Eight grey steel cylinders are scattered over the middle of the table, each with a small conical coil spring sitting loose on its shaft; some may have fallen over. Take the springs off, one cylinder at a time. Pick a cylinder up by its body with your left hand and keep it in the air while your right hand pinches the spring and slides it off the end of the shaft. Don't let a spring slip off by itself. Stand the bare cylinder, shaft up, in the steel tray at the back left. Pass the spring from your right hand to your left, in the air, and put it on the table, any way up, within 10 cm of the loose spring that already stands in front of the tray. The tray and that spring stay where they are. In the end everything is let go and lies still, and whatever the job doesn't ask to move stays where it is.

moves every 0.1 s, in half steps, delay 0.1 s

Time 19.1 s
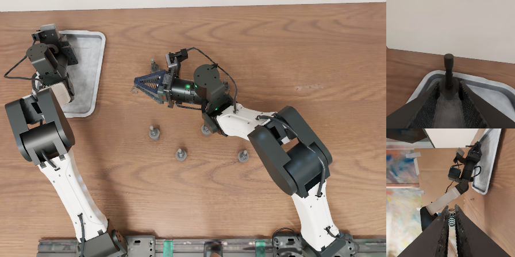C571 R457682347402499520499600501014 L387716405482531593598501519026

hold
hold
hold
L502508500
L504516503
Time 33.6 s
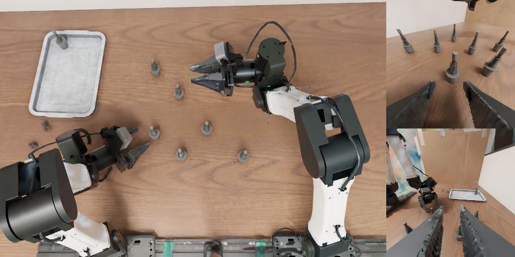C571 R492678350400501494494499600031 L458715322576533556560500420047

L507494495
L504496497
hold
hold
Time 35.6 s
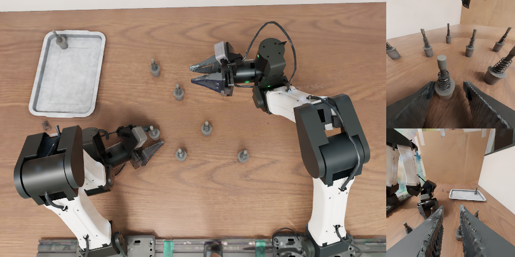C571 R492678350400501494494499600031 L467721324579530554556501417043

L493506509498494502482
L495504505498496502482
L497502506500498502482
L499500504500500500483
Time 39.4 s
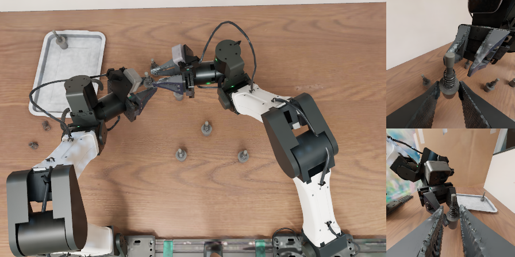C571 R466679348401499489489498599031 L467689349572531562565500424026

R485502506
R497502508
R501504506
R501506504
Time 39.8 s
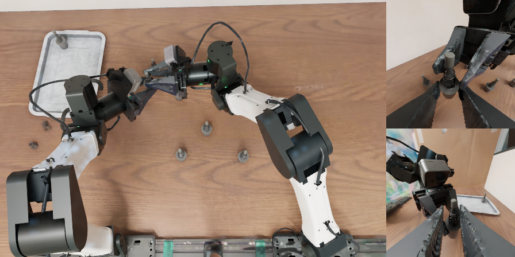C571 R464678348401499490490498599031 L467689349572531562565501424026

R501504504498500498495
R499504504498500498495
R501502504500500500490
R502502502502500500490
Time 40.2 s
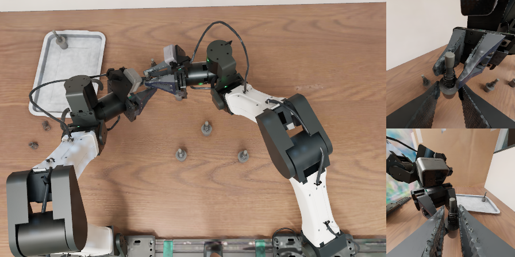C571 R463679348400500490490499600024 L467689349572531562565501424026

R502502502502500500490
R502500500502500500491
R502492500502500500492
R502484500500500500492
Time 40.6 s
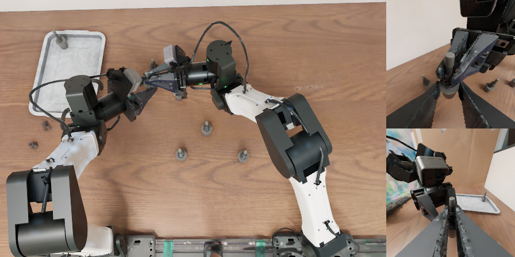C571 R463679348400500490490499600015 L467689349572531562565501424026

R502464500500500500495
R502444498502500500495
R503422496504500503505
R505398495508500503500
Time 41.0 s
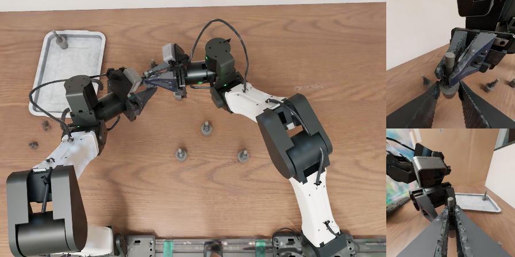C571 R463679349401502490490503599015 L467689349572531562566500424026

R505384495509500505500
R505372495515500510500 L500504498
R505380495517502510500 L500508498
R505400495513502508500 L501508496
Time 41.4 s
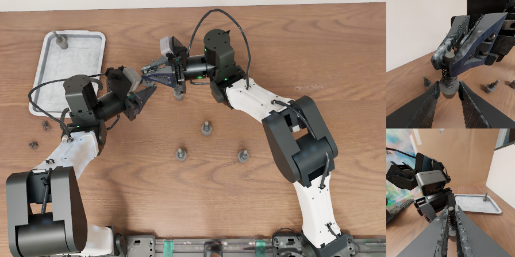C571 R463672349401503489489504599015 L467688350572530563566501425026

R505424495509502507500 L501508496
R505444493507502505500 L500508498
R507454493505502505500 L500508498
R507452493505502505500 L500508498
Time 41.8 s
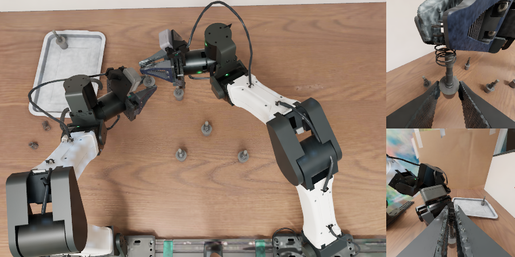C571 R463667349401502490490502599015 L467688349572530563565501424026

R507454493505502505500 L498508498
R507454493505502505500 L498506498
R505458493505500505500 L500506500
R505472495 L500504500
R502492498 L498504500
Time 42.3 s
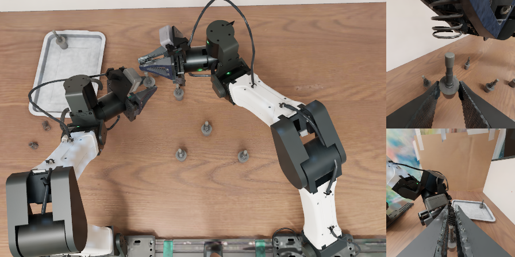C571 R463662348400500490490499600015 L467688349572530562565501424026

R500504498 L498504500
R500504498
R498506498 L500504500
R500506500
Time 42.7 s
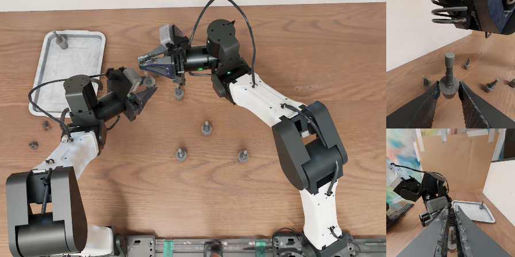C571 R463661348400500490490499600015 L467688349572530562565501424026

R500506500 L500504500
R500506500 L500504500
R498506498
R500504500
R500506500
R500506500
R498506500
R506508501494500499500 L484502498500498500490
R514510502490502499500 L470502496500494500490
R516520500470504500500 L432504507500486500490
R518530500452506500500 L396504522500476500490
R512536502434508499500 L372506552502468502490
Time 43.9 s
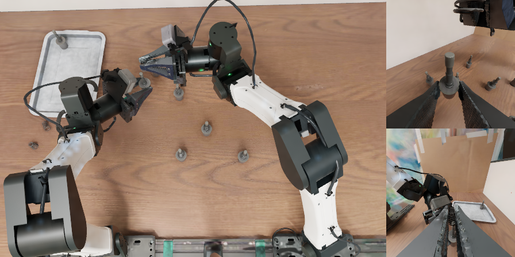C571 R464661348400498490490503599015 L461690350569531565569500427026

R504540503419510499500 L369506577502464502490
R497542508413514501500 L369496604506462503490
R491546509407516500500 L365490617508458503490
R485552510405516501500 L367492623506454503490
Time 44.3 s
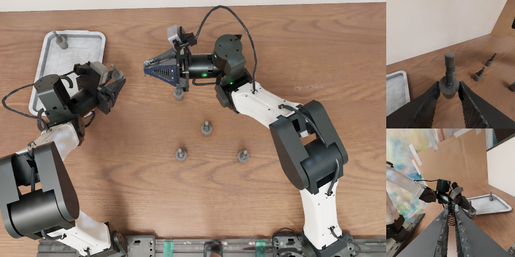C571 R466665347400494496494539592015 L439694363555532577582499442026

R479554505405516501500 L366496625504452503490
R477558507405516501500 L366500627504450501490
R477564509405516501500 L364502629504448501490
R477562509407516502500 L368512626504448501490
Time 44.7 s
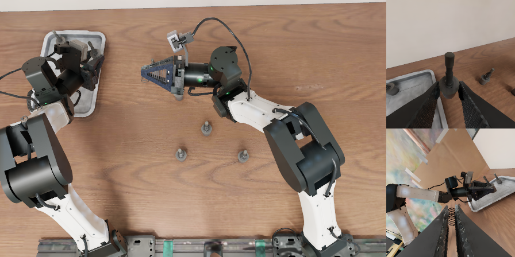C571 R463668346400492503497570571015 L424698380540532586591499458026

R477566509407516502500 L371520622504448501490
R479568509411516502500 L400536602504454503490
R479568507413516501500 L422550582506462503490
R483566508423514500500 L450550560506470503490
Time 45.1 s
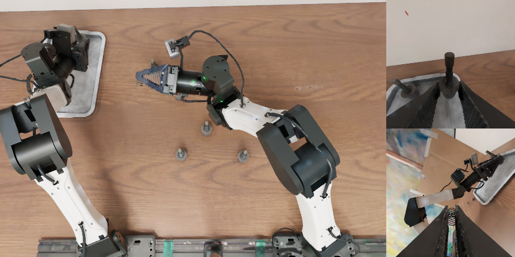C571 R459673346401493512497594533015 L408708399520532592598500479026

R485562508434512499500 L463544548504478501490
R489556507450510497500 L477520535504484501490
R493556505460508495500 L484496532508488503490
R496550503473508494500 L484476528510490503490
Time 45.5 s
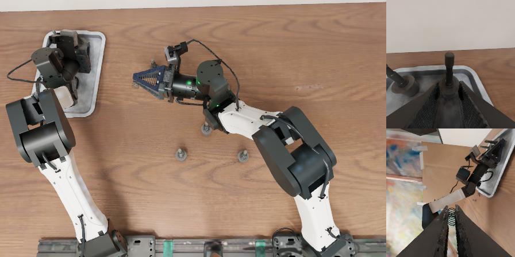C571 R458675346402495516496599511015 L406719402515534593599498485026

R497548504481506493500 L482470526510492503490
R496544501487504494500 L483472522510492503490
R496542501491504495500 L485474518508492503490
R496542499491504495500 L486476516508492503490
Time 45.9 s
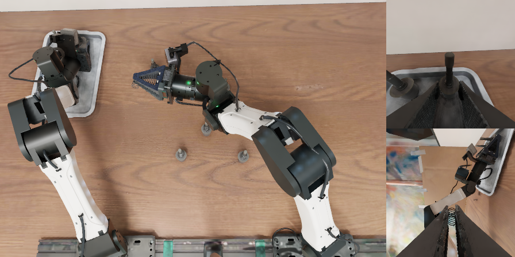C571 R458676347402495518496600505015 L405719403514533593599499486026

R496542499491504493500 L486476516506494503490
R498536500493502495500 L488480515506494503490
R500522502 L493486509
R500510502 L497496504
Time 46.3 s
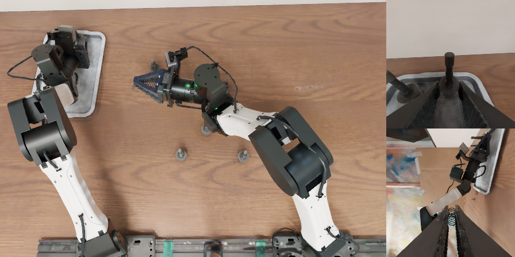C571 R457681347402499519499600501015 L404716405510531595599500489026

hold
hold
hold
hold
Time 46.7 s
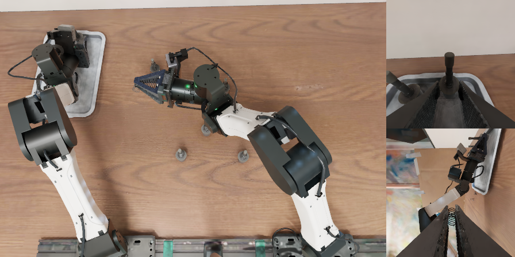C571 R457682347402499520499600501015 L404716405510531595599500490026

L500506500
L500514500
L500520500
L500522498
L500518498
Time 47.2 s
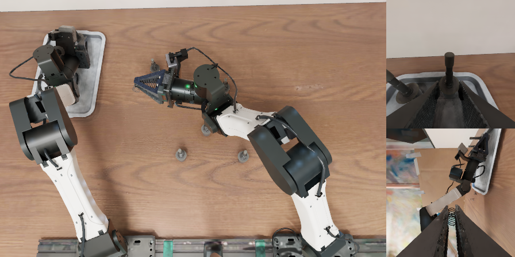C571 R457682347402499520499600501015 L404718405510531595599500490026

L500512500
L500506500
hold
L500500500500502500514
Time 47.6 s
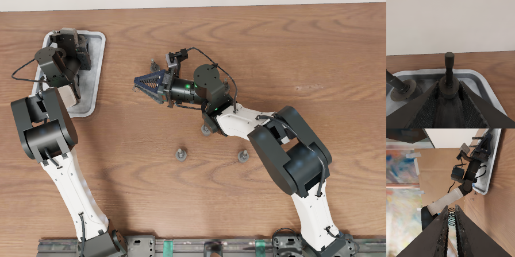C571 R457682347402499520499600501015 L404720405510531595599500490026

L498500500500502500513
L500500498500502500509
L501508494
L501496492
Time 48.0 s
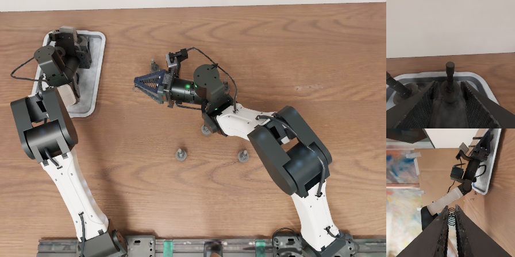C571 R457682347402499520499600501015 L403718406510529595599501490038

L501482490
L501442476
L499402462
L507366430500504502500
L512346407501504504500
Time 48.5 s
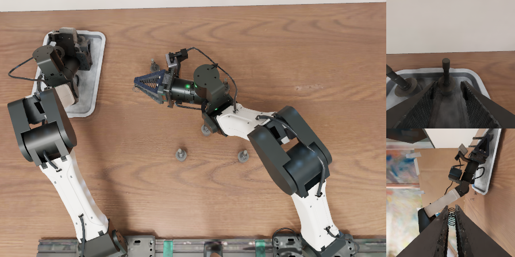C571 R457682347402499520499600501015 L405715402511534593599498489038

L518372377497506506500
L526404362491508507500
L536434351485510506500
L542444350485512508500
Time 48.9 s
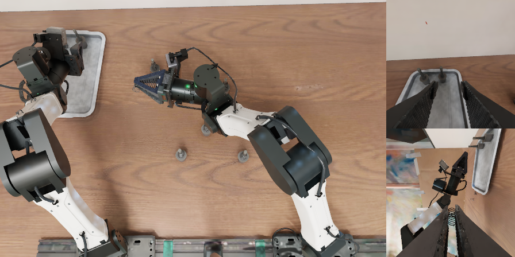C571 R457682347402499520499600501015 L409696384512538592599498487038

L546442351487512508500
L548442351489514511500
R490500501 L556448354489514511500
R477498503 L563454357487514510500
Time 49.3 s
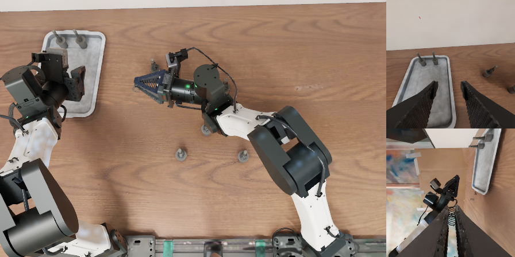C571 R457682347402499520499600501015 L418686357516550585598498482038

R448498509 L577466375487514510495
R425494518 L589474395487514510495
R422492524 L589494435487512508495
R430490527502506502500 L583510469487508506500
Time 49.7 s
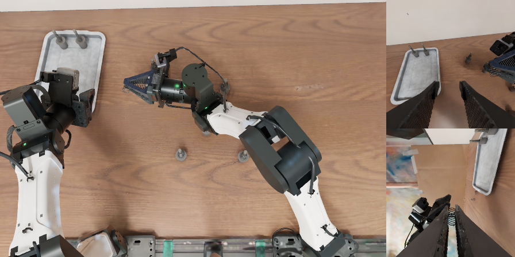C571 R447682347401499516499600501015 L432679340522556580597500474032

R452488526502508502500 L552524487487502504500
R469490524502508500500 L530528490488496502500
R483492518500508500500 L510524489490492501500
R492492517502506500500 L502522488492494501500
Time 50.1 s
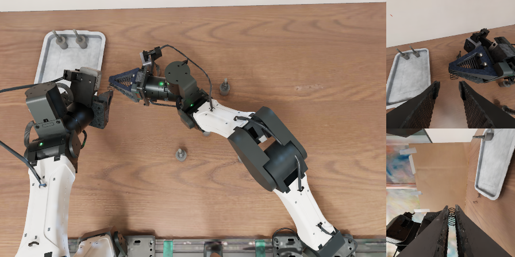C571 R441682348401499517499600501015 L439679340523558578596501471032

R496494514 L498520488492494501500
R496496514 L498520486494496501500
R496496512 L500518486494496499500
R496496512 L500518486494498499500
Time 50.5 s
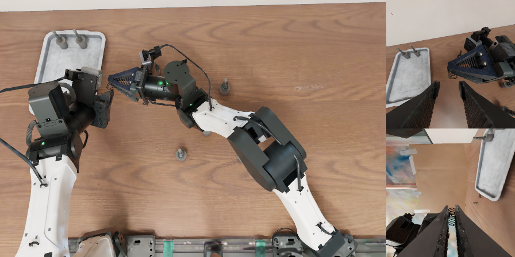C571 R441682349402499518499600501015 L439680340521559578596502472032

R497496510 L502516488494498499500
R497496508 L501508490
R499498504 L501502494
hold
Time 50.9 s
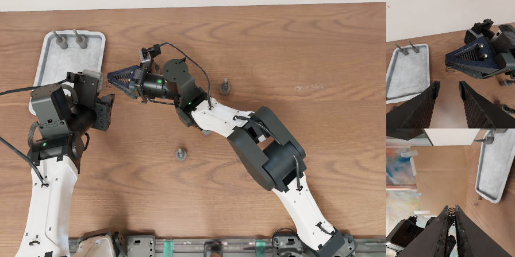C571 R440681350402499519499600501015 L439682339521562576596501473032

hold
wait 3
L503500506
L506500515
L510500534
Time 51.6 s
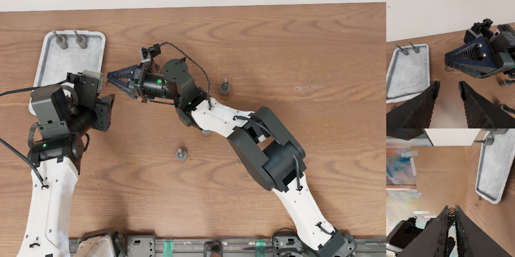C571 R440681350402499520499600502015 L440682339521561576596501473032

L510500550
L505494553
L502480549506496501500
L497476538508496501500
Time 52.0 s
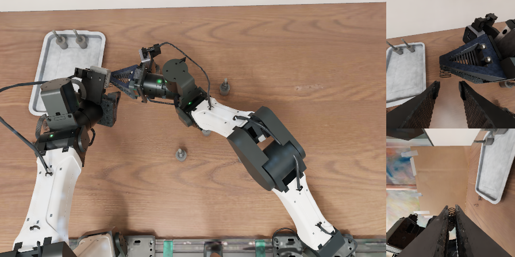C571 R440681350402499520499600502015 L442685343522564574596499472032

L496478530508498501500
L493480523506498501500
L495480524506500501500
L495480524506500501495
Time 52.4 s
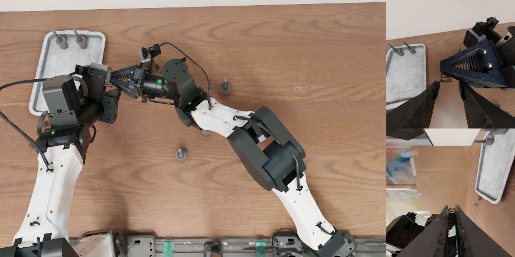C571 R440681350402499520499600502015 L442685344521563575596499473032

L495480522506500501495
L496484516506500501490
L497490510504500501490
L497492508502500500490
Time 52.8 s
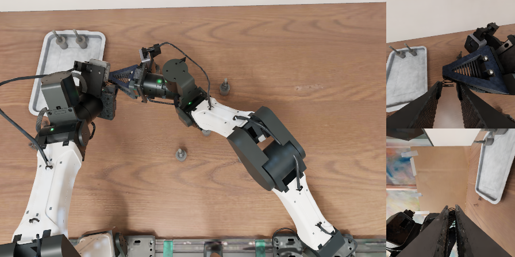C571 R440681351402499520499600502015 L442683346520562576597501474019

L501494504502502500490
L503492504502502500491
L502492502502502500491
R498500498500500500517 L502492502502500500495
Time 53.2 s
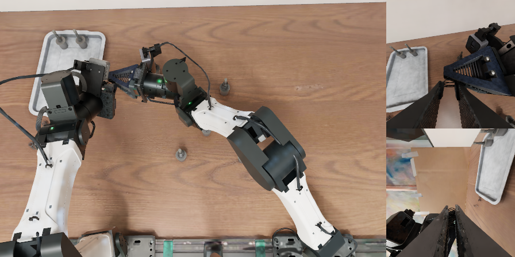C571 R440681351402499521499600502015 L442683346520562576596501474017

R498500498500500500517 L502492502502500500495
R498500498500500500510 L500496500502500500495
L501506496498500500505
L496508481498498500500
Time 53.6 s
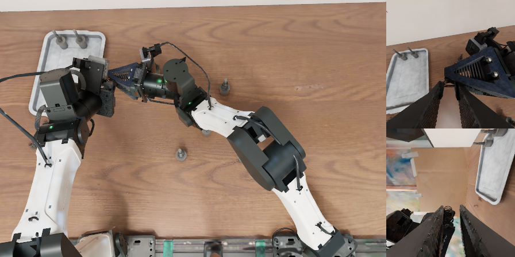C571 R440681351402499521499600502031 L442681347520561577596501474017

L492508469498496500500
R513500496 L466520439494484499500
R529500494504498501500 L441530411490476499500
R567502495523498497500 L402550406486464498500
R598492493543496498500 L380564413484456498500
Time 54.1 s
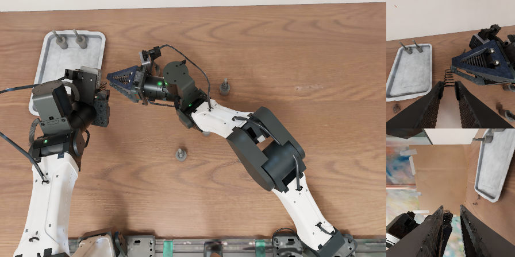C571 R442686348402500518501600502031 L433682338512561578599501485017

R615466501565496499500 L371588424478456497500
R615444503581494499500 L372596430476456497500
R599442497587490497500 L373602441476458497500
R590450490591486496500 L376612445476458497500
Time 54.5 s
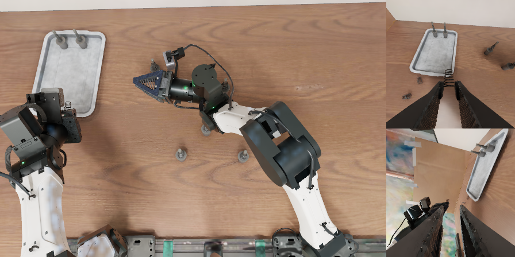C571 R459686350401497516503594533031 L409691329492566574599499512017

R586460489592486494500 L395626452476462497500
R584464489592486494500 L415634456476466497500
R582462489594486494500 L452632467478476495500
R580460489593486496500 L479626473480482495500
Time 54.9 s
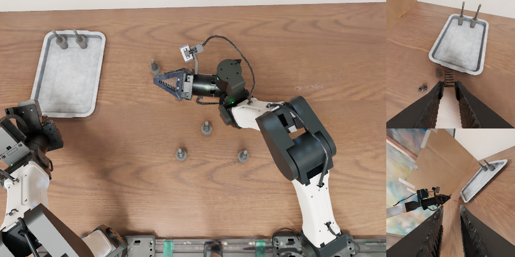C571 R470685350401496509503577564031 L393705328480570569596501527017

R578458488595486497500 L497608475485488494500
R576460488595486497500 L505594474485488492500
R572464489591488496500 L509574475487492492500
R568466489589488496500 L510560473489492494500
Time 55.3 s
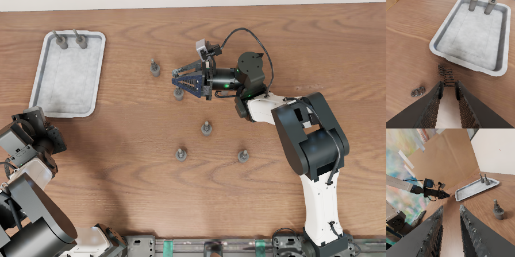C571 R483683351400497500499539592031 L390718328477572566595501532017

R558468488575488496500 L512546473489494494500
R550468489567490497500 L514540472489494494500
R538468489553492499500 L514536474489496494500
R527466492542494502500 L514534474489496494500
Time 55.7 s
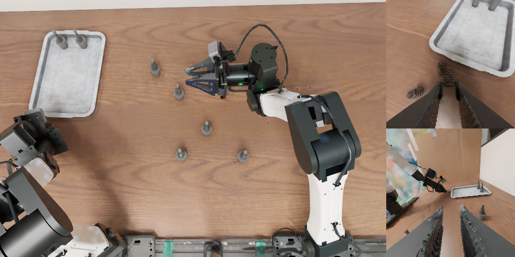C571 R489683351400501496496514599031 L389719328476572566594501533017

R519466492528498504500 L514534474489496494500
R517466496518500502500 L514534474489496494500
R516468498512502502500 L513528478490498497500
R516468500510502501500 L508518485494498497500
